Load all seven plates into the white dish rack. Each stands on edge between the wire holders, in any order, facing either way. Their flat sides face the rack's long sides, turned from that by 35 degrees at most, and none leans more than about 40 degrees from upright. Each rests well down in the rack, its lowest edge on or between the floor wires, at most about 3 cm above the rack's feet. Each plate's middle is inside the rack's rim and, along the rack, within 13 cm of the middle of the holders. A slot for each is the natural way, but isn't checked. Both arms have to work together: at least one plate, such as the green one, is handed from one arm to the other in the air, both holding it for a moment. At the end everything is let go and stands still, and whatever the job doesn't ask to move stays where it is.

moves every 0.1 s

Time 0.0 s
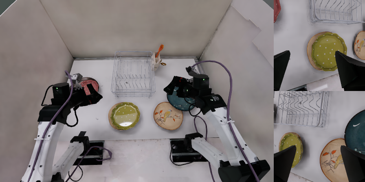C559 R546653346461557572589543514090 L437656334531559574591460494091

R494505495502496497473 L496506504500503504460
R488509490505492495473 L492512507501506509460
R479516483508486491460 L487521512501510515460
R474514481513482489473 L483527516502514520485
R473510482517480488480 L480526519504516522490
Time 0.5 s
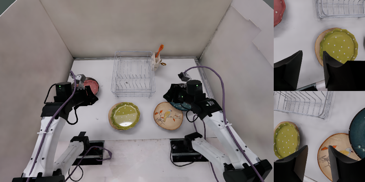C559 R539661339455559567589536528040 L434663336529566569595471488040

R474507485518480488500 L479523521506518524500
R475506487519480488500 L480518521507519525500
R475504488519480488500 L481517521508520525500
R476504489519480488500 L481515520508519526500
R477502489519480488500 L481516519508518526500
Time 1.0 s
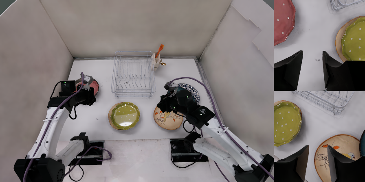C559 R529668330446557561581515557038 L428673341525573563594496467039

R478501490518480488500 L481516518507518527500
R479501489518480488500 L483516518507518527500
R479501490518480489500 L484516518506518527500
R479503489518479489500 L486517518506518527500
R480503490517479488500 L486518518506518527500
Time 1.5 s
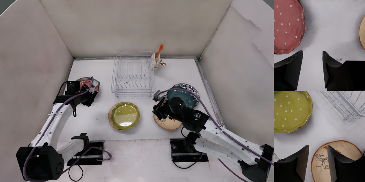C559 R523671323439557555564495576038 L422680345517578560585520450039

R480503490517479488500 L486518518506517527500
R480503491516479488500 L486517518506517526500
R480504491516479488500 L486516519506517525500
R481505492516479488500 L488511517506514521500
R481505491516479489500 L491506516506511517500
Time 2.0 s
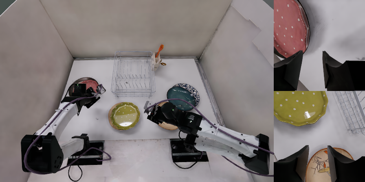C559 R515675317435561545535472589038 L418690348507581558563542434039

R481506492516478489500 L494499513506507511500
R482506492515478489500 L497496511506504507500
R482506492515478489500 L498496509505503504500
R482506492515478489500 L499497507504502502500
R481506492515477489500 L500497506503502501500
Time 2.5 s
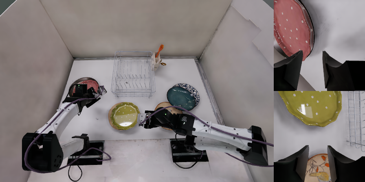C559 R511680312435566536504455589038 L417690350504579561557548433039

R481506493515477489500 L500497505
R481506493515477489500 L500498504
R481504493515477490500 L500499502
R480504494514476491500
R479503495514476491500
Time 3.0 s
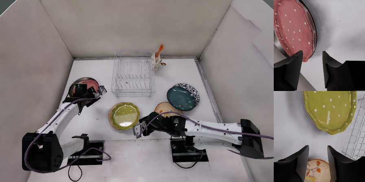C559 R508686309439574529474447580038 L417689351504578562555550433039

R479503496514477491500
R478501496513478493500
R479495497511482496500
R479492499510484499500
R480491500508486500500
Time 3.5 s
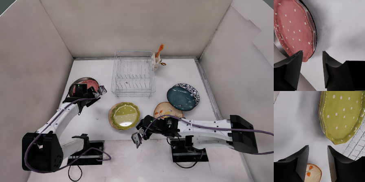C559 R505693307445580524446444564038 L417689352504578562555550433039

R481493500508487500500
R481494499507488499500
R482492498505490501500
R482491498505491501500
R482491499505492501500
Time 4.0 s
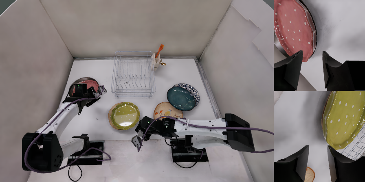C559 R504695307447582522437445555038 L417689352504578562555550433039

R483490499504493502500
R485490500503495503500
R486488500502497504500
R487487500502498505500
R487488500501499505500
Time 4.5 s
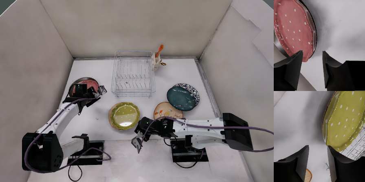C559 R503695307448583521433445550038 L417689352504578562555550433039

R487488500501499505500
R488489501501499504500
R491492501501499503500
R496497500
hold
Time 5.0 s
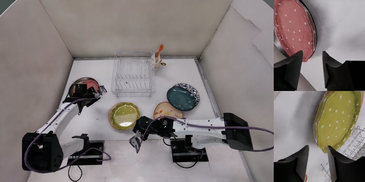C559 R499692307444580522435441549038 L417689352504578562555550433039

R502502499
R502502499
R502502500
R502502500
R502502500
R502502500
R502502500
R502502500
R502502500
R502502500 L499504503501500501500
R502502500 L498508505502499501500
R497505500 L496512509504499501500
R494509501499500501500 L495514515506499501500
R489515504 L495514520506499501500
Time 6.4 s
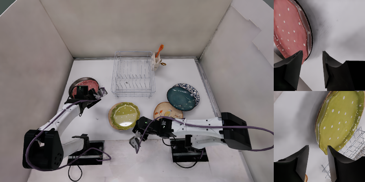C559 R499693307445581521434442548038 L417694351504579562555550433039

R485515506 L495512522507500501500
R488512505500500503500 L495506521507500501500
R489511505500500503500 L494504519506500501500
R491509505500500503500 L495502518506500500500
R492510505 L495504517505500500500
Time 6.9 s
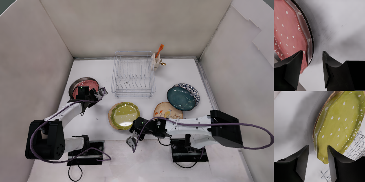C559 R495698308445580522434442548038 L415699355503577563555552435039

R494510504 L496503514504500500500
R495508504 L498503513504500500500
R495507504 L499502512503501500500
R496507503 L499502511503501500500
R499507500499500502495 L500502507503501500495
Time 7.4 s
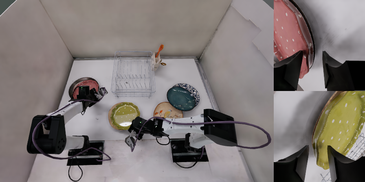C559 R493701310445580522435441548038 L415701357502577564555552435039

R502506498499500502495 L502501505503500500495
R503505498499500502463 L502500505503500499463
R502504498498500501466 L502500504502500499466
R501502498498500502479 L501501502501500499478
R504504497498500500486 L503506498498501498486
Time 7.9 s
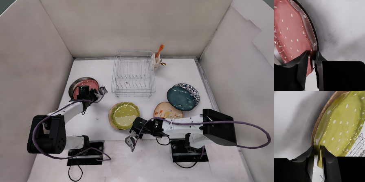C559 R492702310443579523435440547015 L414700359501574567555556438016

R504504498498500500486 L503506497498501498486
R504504498498500500486 L502506497498500498486
R504504497 L503506498
R504503498 L503506498
R504503498 L503505497
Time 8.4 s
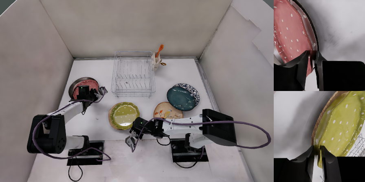C559 R492702310442578523436439547015 L414700359501574567555556438016

R504503498 L503505497
R504503498 L503505497
R504503498 L503505496
R504503498 L502505496
R504503498 L502505496
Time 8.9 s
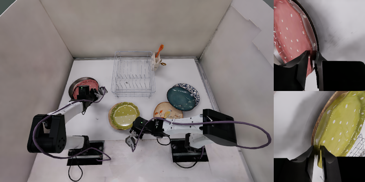C559 R492702310442578522436439547015 L414700360501574567555556438016

R504503498 L502505496
R504503498 L503504496
R504503499 L503504496
R504503499 L503504496
R504503499 L502504496
R503503499 L502504496
R503503499 L502504496
R502502499 L503503497
R502502500 L503503497
R502502500 L502503497
R502502500 L501503497
R502502500 L502503497
R502502500 L502503498
R502502500 L502503497
R502502500 L501503497
R502502500 L501503497
R502502500 L501503497
R502502500 L501503497
R502497500 L501500497
R501493500 L501497498
R501482500 L500490497
R499472500 L500483497
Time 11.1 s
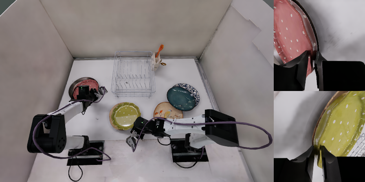C559 R495701309444580521435442549015 L415700359502574567556555438016

R494456498500502504490 L500474498
R488443497500504509490 L499466501500500500490
R479430496499508518490 L498457507502500498490
R470418495499511526490 L498449513505499495490
R465426500502508526488 L497454516508499497490
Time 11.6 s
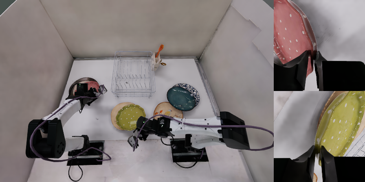C559 R501694304450585517438451562012 L418696355510580559559543432016

R462435506506505525489 L495460518510499500490
R457440513510502524489 L493465518511500504490
R456443516511500524490 L492467520512500505490
R456443516512499524490 L491467521512499505490
R456443516512499524490 L491467521513499506490
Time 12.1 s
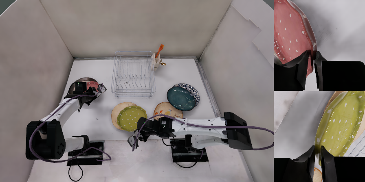C559 R502692302450585516441453566012 L418695355513581558561540431015

R456444516512499524490 L490468521513499506490
R454430515510504529490 L493460525513499500490
R459439513508504527490 L493465523512499500488
R463436509504508529490 L497461525511499494489
R469438510499512529490 L501458525510499490489
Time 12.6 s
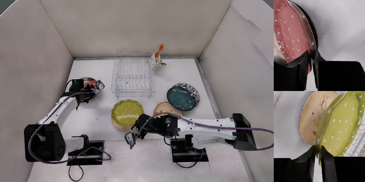C559 R496677304438575523453441566012 L419689356517579559565536433012

R471434512496515530490 L503448530512499486490
R471428518494517532490 L505442534513499484490
R472426523493518533490 L507442535514500484490
R475429530491519533490 L509444533512500483490
R478433535490519532490 L511445532511500483490
